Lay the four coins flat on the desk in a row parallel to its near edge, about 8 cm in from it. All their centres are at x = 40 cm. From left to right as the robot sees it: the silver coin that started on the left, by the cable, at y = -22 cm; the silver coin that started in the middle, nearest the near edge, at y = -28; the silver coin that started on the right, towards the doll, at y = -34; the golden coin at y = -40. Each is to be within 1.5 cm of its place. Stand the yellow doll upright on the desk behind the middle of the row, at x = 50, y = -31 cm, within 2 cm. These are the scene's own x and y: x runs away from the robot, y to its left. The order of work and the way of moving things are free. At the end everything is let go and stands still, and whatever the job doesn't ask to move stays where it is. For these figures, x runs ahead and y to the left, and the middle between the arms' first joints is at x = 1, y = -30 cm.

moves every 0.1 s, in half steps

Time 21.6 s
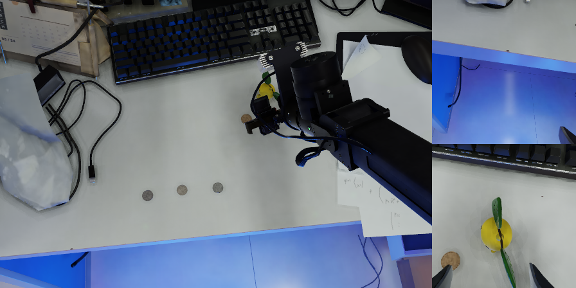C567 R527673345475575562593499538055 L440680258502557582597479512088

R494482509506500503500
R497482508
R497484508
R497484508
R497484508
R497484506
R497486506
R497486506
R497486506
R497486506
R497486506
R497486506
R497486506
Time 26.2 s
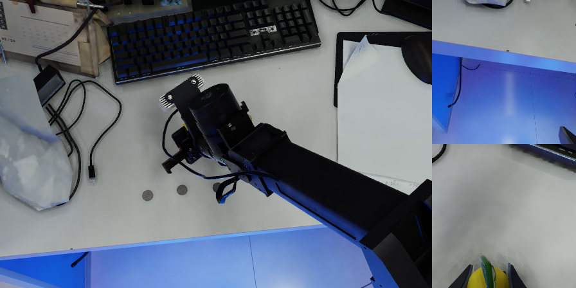C567 R488681334457573553578500562025 L440680258502557582597479512088

R498512500
R500508500
R500506500
R500506498
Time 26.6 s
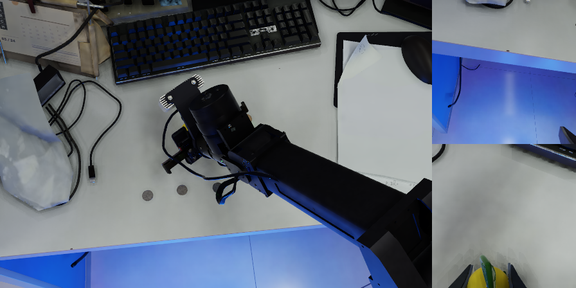C567 R488681335457572554578500562025 L440680258502557582597479512088

R500506498
R500506498
R500506498
R500506498
R500506498
R500506498
R500506500
R500506500
R500506498
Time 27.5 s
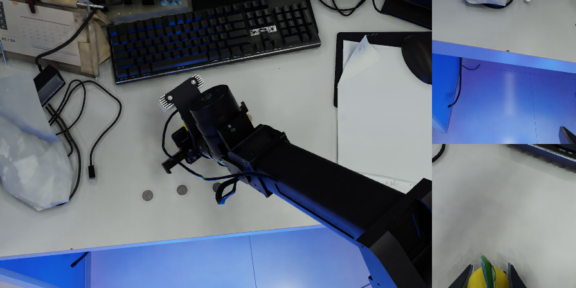C567 R488681335457572554578500562025 L440680258502557582597479512088

R500506498
R502506498
R502506498
R502506498
R502506498
R500506498
R500506498
R502506498
R502506498
R500506498
R500506498
R500506498
R500504498500500498517
R502504498500500498517
R502504498498500498529
R500502500500498500518
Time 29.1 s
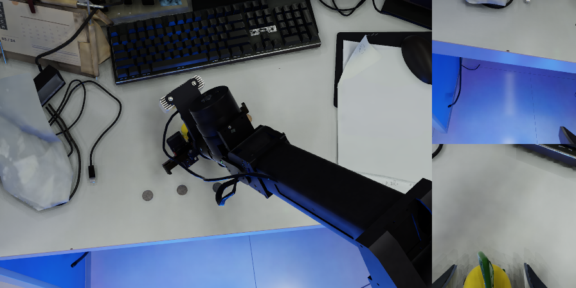C567 R488682334458572554579500562051 L440680258502557582597479512088

R500500498500498500509
hold
R508486489
R513472482
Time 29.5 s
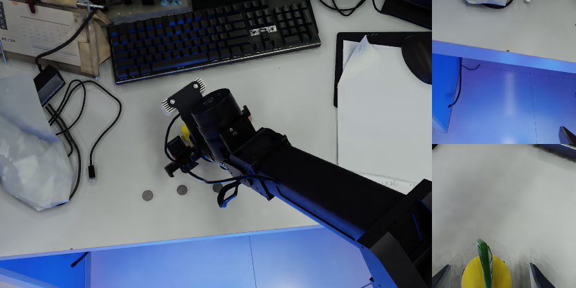C567 R490682333458573554579500562056 L440680258502557582597479512088

R526450466
R536438455
R538444452
R536454455
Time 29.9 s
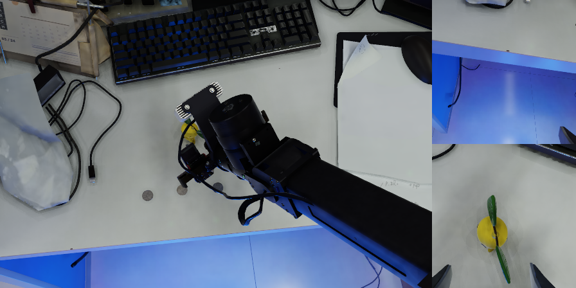C567 R496672325458572555579500562056 L440680258502557582597479512088

R526468464
R521474473
R511486486
R503492494
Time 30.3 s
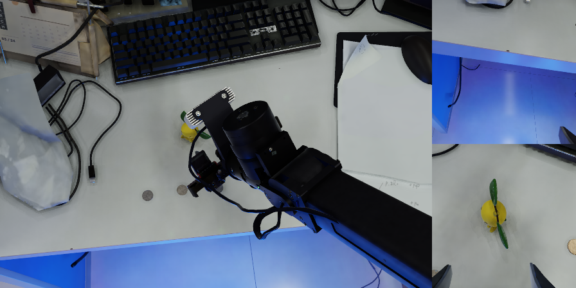C567 R499668321458572555579500562056 L440680258502557582597479512088

R500496498
hold
R498496498
R498496498
hold
R500496500
R500496500
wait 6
R510506516
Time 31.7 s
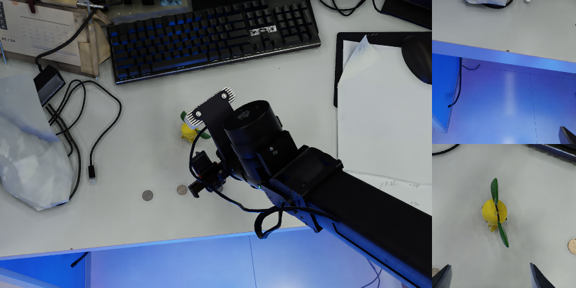C567 R500668321457572554578500562056 L440680258502557582597479512088

R521512532
R534522550487502490493
R537530557475500480493
R544536554466500472489
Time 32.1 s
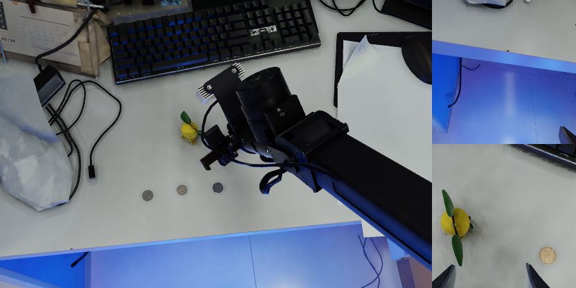C567 R506670332463579548579500561048 L440680258502557582597479512088

R549544547462500469492
R548554540462500469494
R545562536462500471500
R532564517471500479500
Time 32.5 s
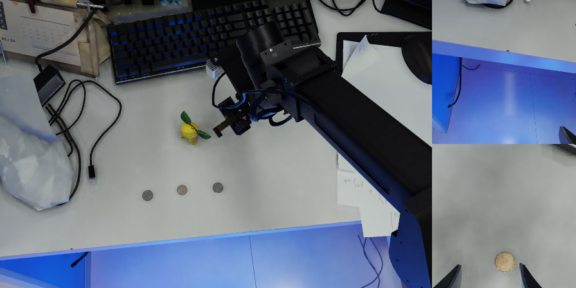C567 R514678342478593531580499561041 L440680258502557582597479512088

R520562501482498489500
R509546497493498495500
R500534500
R498524500
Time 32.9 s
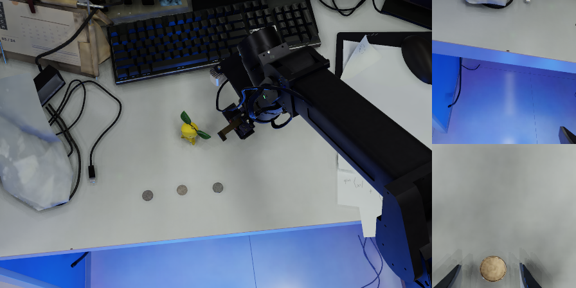C567 R516685342481595526579499561041 L440680258502557582597479512088

R498522498
R498516498
R498514498
R501514496
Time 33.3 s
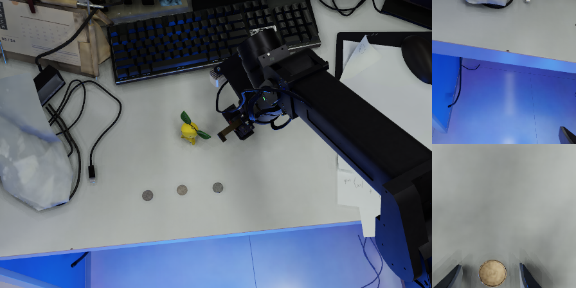C567 R515686342480594526579499561041 L440680258502557582597479512088

R501514496
R501514496
R501514496
R501514496
R501512496
R502512498
R503512496498500500460
R501514496498500500460
R508512501499502496475
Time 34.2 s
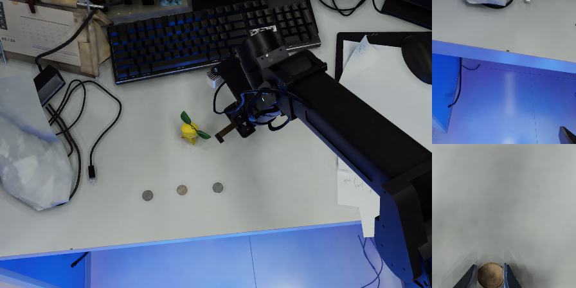C567 R514686341477594525578502562019 L440680258502557582597479512088

R514512500499504494482
R514492500499504494482
R512472498499504494482
R512456465499504494490
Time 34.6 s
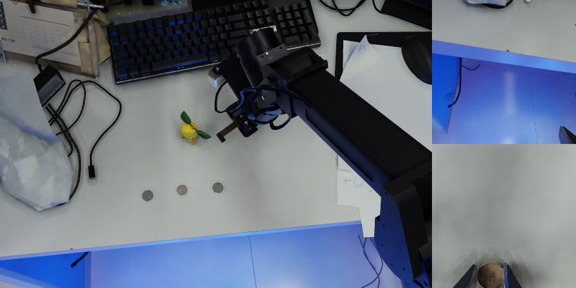C567 R516684340481595525579500561019 L440680258502557582597479512088

R506446436
R505458410502506500490
R499478394502506502490
R500500401502508502490
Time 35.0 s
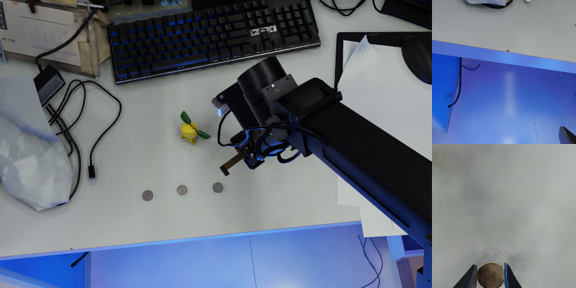C567 R517679321482595524580500560019 L440680258502557582597479512088

R498506413504508503490
R499518447506506501490
R498526475506506501490
R501524496504504501490
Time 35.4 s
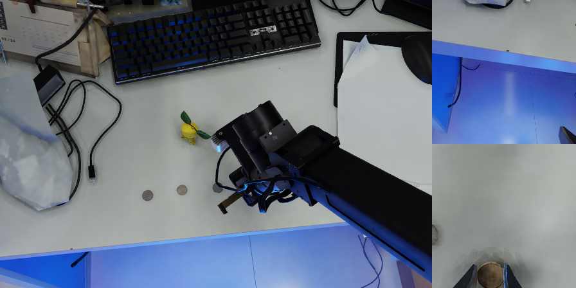C567 R516684310482595525581500559019 L440680258502557582597479512088

R500516502
R499512506
R502514502
R502506502
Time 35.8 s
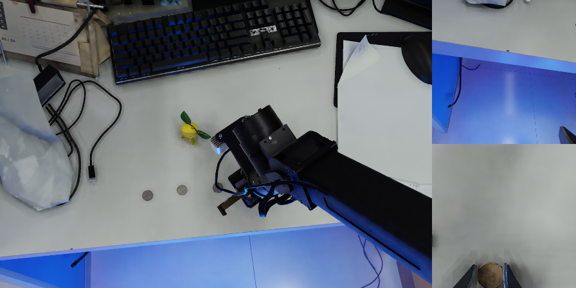C567 R516686310481595526581499559019 L440680258502557582597479512088

R502506500
R502506500
R502506500
R502506498
R502506500
R504506501
R504506501
R502506498
R502506498
R504506499
R504506501
R502502500500502500514
R502500498500502500513
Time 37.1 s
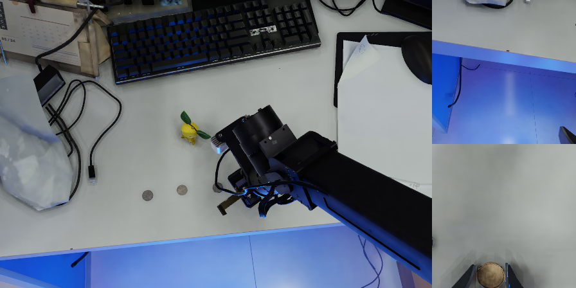C567 R516686311482594527581499558025 L440680258502557582597479512088

R503482496500502500511
R503464492
R502436488507496507509
R498414486518492515508
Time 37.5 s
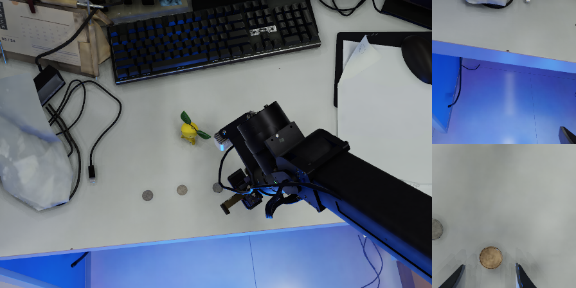C567 R517678309479593530581499559037 L440680258502557582597479512088

R497412479523488520510
R497418479523486520506
R497436481519488517500
R496450485516490513500
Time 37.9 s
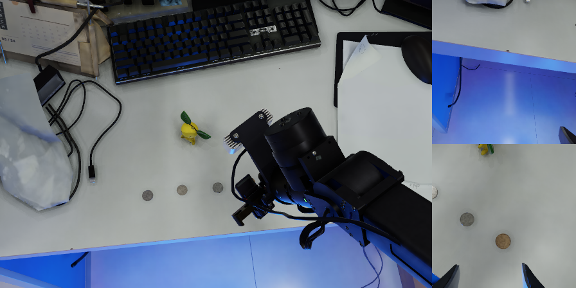C567 R517665306467586540576500564045 L440680258502557582597479512088

R495466491509494508500
R497472493505496505500
R497484495
R498490498
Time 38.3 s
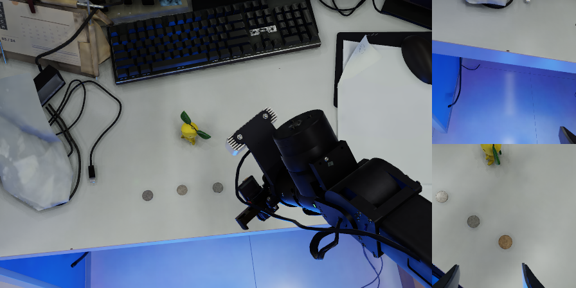C567 R517661305464583542575500566045 L440680258502557582597479512088

R498496498
R498496498
R498496498
R498496500
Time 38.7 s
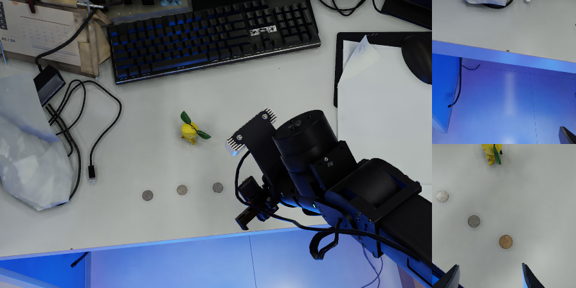C567 R517661305464583542575500566045 L440680258502557582597479512088

R500496500
R500496500
R498496500
R498496500
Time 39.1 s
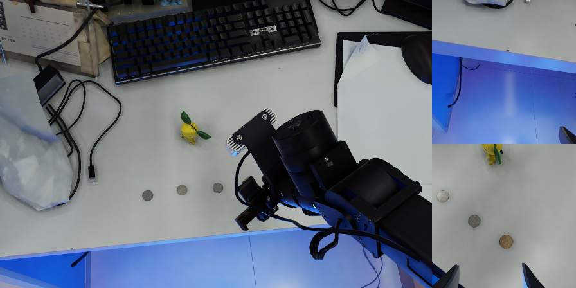C567 R517661305464583542575500566045 L440680258502557582597479512088

R500496500
R500496500
R498496500
R498496500
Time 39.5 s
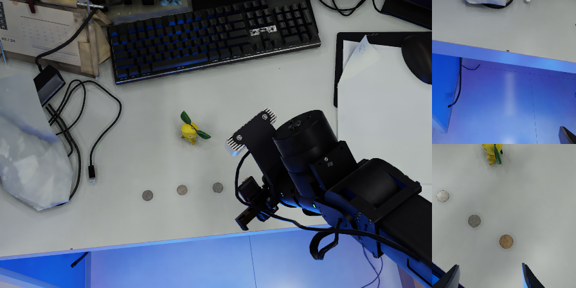C567 R517661305464583542575500566045 L440680258502557582597479512088

R500496500
R500496500
R498496500
R498496500
R500496500
R500496500
R498496500
R498496500
R500496500
R500496500
R498496500
R498496500
R500496500
R500496500
R498496500
R498496500
R500496500
R500496500
R500496500
R498496500
R498496500
done
